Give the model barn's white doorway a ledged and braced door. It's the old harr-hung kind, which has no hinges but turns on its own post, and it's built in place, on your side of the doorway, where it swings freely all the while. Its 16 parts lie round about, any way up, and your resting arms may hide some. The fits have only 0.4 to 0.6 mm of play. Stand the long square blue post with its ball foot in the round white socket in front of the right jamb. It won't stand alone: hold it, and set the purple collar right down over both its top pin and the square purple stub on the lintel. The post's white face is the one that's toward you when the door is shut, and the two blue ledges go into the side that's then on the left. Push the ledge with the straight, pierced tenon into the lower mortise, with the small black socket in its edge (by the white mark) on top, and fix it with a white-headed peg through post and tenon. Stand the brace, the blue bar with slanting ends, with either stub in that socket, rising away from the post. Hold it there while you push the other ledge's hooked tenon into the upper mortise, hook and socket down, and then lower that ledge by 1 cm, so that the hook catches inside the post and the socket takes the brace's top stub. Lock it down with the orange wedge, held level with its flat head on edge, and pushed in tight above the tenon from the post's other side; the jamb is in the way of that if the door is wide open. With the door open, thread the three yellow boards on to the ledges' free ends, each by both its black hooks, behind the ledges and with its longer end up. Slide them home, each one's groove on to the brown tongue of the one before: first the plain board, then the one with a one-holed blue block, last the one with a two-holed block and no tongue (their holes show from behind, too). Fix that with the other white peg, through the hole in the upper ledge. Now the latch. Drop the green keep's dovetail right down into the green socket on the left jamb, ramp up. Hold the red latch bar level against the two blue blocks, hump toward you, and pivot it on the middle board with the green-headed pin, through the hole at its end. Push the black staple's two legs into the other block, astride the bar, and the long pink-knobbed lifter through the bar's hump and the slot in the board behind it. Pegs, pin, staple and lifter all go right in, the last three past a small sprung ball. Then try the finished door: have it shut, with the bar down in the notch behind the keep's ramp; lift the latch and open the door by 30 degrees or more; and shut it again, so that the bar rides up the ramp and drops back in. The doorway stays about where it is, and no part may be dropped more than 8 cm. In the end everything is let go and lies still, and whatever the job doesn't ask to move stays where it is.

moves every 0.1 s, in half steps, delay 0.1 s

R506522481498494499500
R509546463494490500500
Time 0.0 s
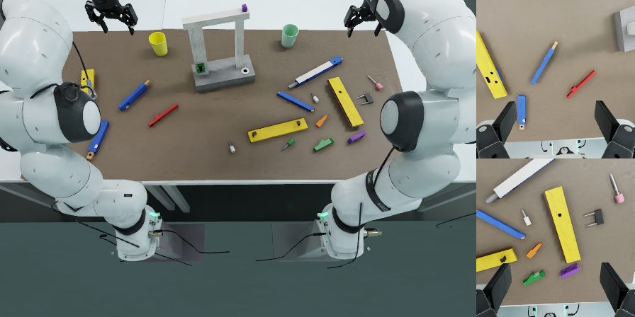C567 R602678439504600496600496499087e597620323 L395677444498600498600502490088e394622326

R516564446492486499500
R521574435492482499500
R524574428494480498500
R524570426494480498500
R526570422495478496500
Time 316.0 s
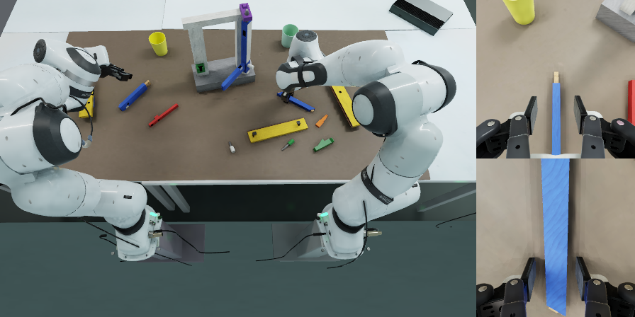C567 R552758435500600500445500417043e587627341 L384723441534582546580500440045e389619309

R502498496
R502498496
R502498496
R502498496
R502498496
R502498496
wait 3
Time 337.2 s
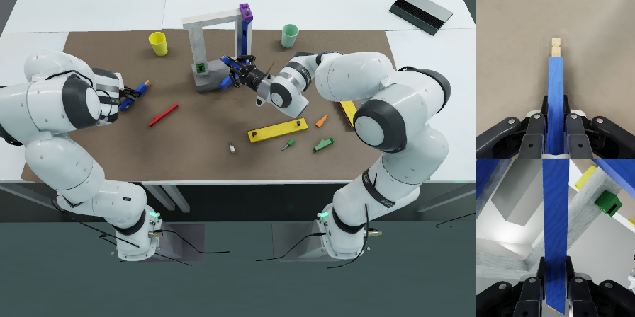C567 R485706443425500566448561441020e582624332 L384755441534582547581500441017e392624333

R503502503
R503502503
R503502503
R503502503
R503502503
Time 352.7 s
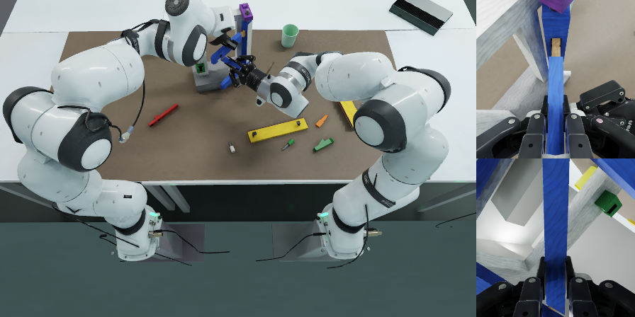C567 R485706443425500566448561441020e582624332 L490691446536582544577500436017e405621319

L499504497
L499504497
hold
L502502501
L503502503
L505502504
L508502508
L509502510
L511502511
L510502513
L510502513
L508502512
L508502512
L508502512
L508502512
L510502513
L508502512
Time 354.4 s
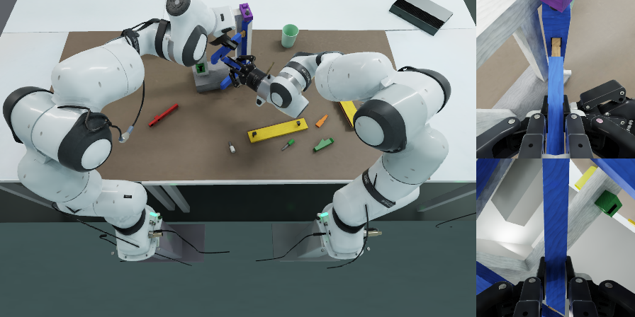C567 R485706443425500566448561441020e582624332 L490691446536582544577501436017e405621320

L507502509
L506500507
L503498503
hold
hold
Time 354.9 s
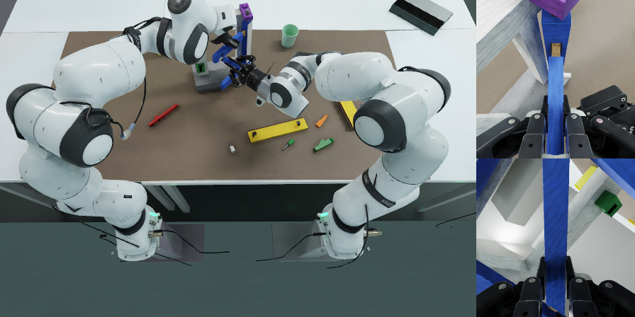C567 R485706443425500566448561441020e582624332 L491692448536582543577500436017e405622322

L497500497
L497500497
L497500497
L497500497
L497500497
L497500497
L497500497
L502500501
L506500507
L509500510
L514500514
L514500514
L518502518
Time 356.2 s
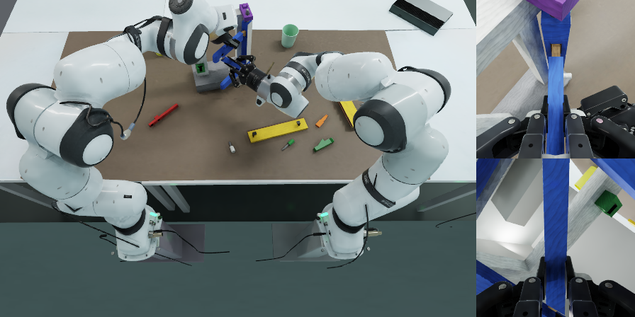C567 R485706443425500566448561441020e582624332 L492692448535583544577501436017e405622322

L521502522
L519502521
L516502518
L514500514
L511500511
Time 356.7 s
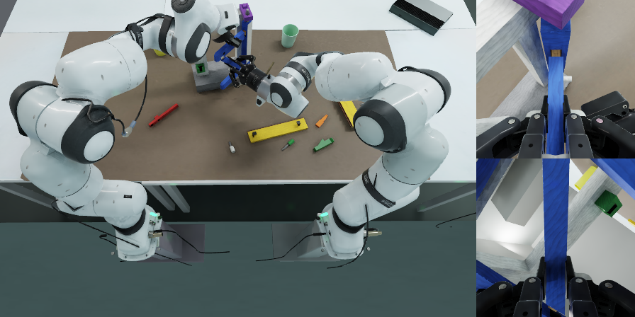C567 R485706443425500566448561441020e582624332 L493692450535582544577501436017e406622324

L509502510
L510502508
L508500508
L505500504
hold
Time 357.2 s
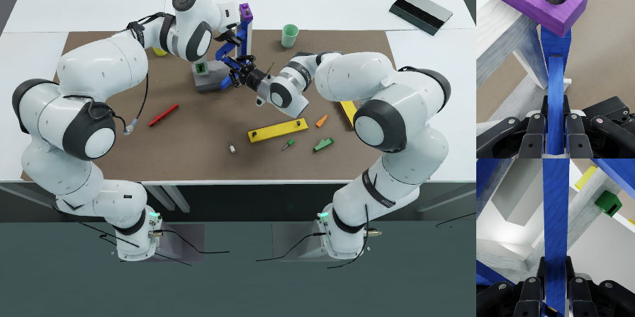C567 R485706443425500566448561441020e582624332 L494692451536582544577500436017e406623326

hold
L499500497
L498500495
L498500495
L498500495
L498500495
L499500497
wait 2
L499502497
L499506497
L499508497
L499510497
L499512497
L501516498
L500518500
L500522500
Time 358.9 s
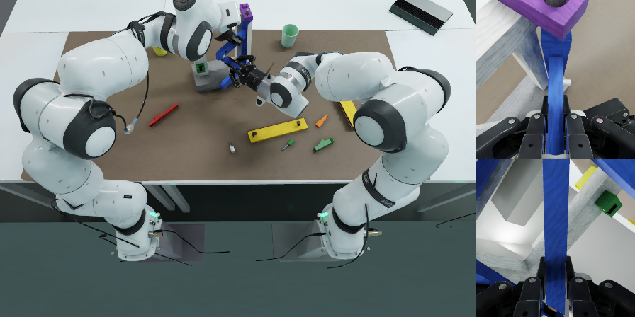C567 R485706443425500566448561441020e582624332 L494692451536582544577500436017e406623326

L502524501
L502524501
L502520501
L503516503
L501514503
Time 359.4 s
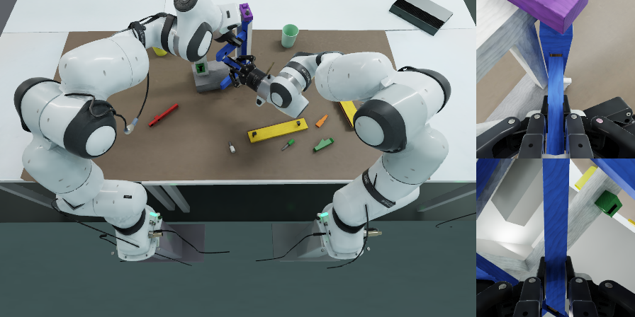C567 R485706443425500566448561441020e582624332 L494694451536583543577500436017e406623327

L501514503
L501514503
L502514501
L502510501
L500508500
L500508500
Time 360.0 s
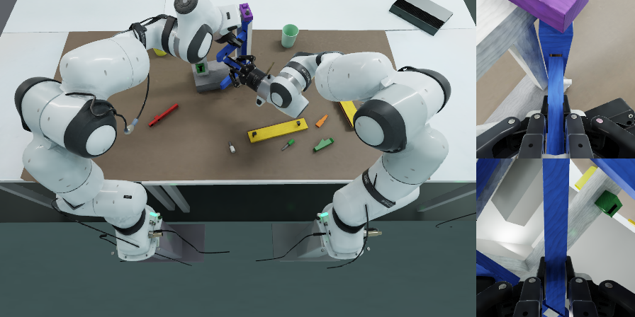C567 R485706443425500566448561441020e582624332 L495694451536582544577500436017e406623327

L500508500
L500508500
L500508500
L500508500
L500508500
L500508500
L500508500
L500508500
R502502501500500500514 L500508500
R502500501500500500512 L500508500
R502500501500500500512 L500508500
R494494498502498501505 L500508500
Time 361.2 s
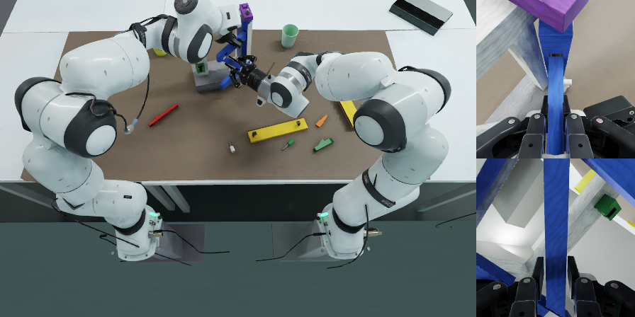C567 R488708445426502567448561441032e582624333 L495694451536582544577500436017e406623327

R481484488 L500508500
R476476484504494502500 L500508500
R478476484504496502500 L500508500
R484480487 L500506500
R492486488 L500506500
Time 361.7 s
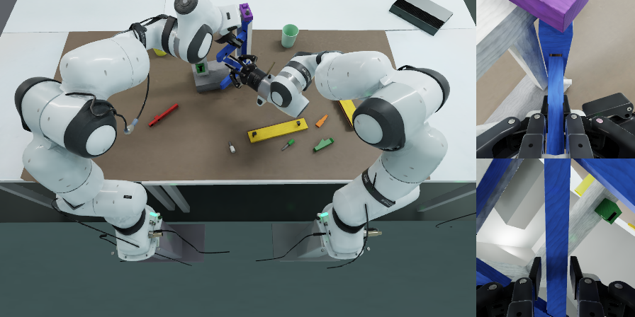C567 R485708444425502566448561440032e582625333 L495695451536582544577500436017e406623327

R499490491 L500506500
R504492495 L500506500
R506494496 L500506500
R508498497 L500506500
R508500497 L500506500
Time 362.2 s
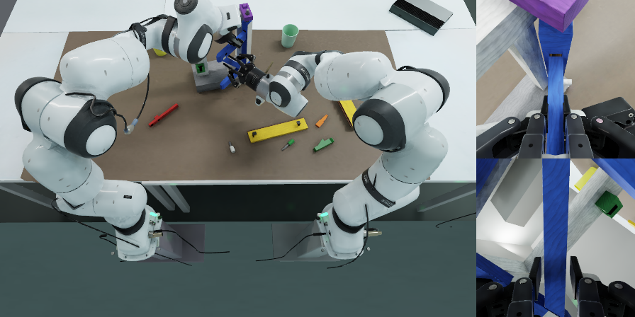C567 R484706444425501566448562441032e582625333 L495695451536582544577500436017e406623327

R508504497 L500506500
R506504496 L500506500
R506504496 L500506500
R505502498 L500506500
L500506500
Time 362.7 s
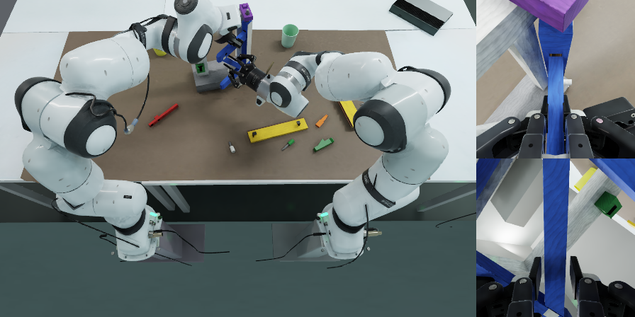C567 R485706443425501566449562441032e582624332 L495695451536582544577500436017e406623327

L500506500
L500506500
L500506500
L500506500
L500506500
R518500482 L500506500
R539500464 L500506500
R558498448 L500506500
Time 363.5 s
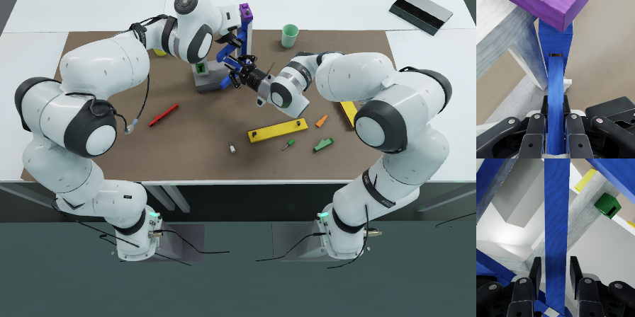C567 R487707442425502567449562441032e583624330 L495695451536582544577500436017e406623327

R570492436 L500506500
R554488449 L500506500
R534486464501496507500 L500506500
R542498472497490492500 L500506500
R557514472491484479500 L500506500
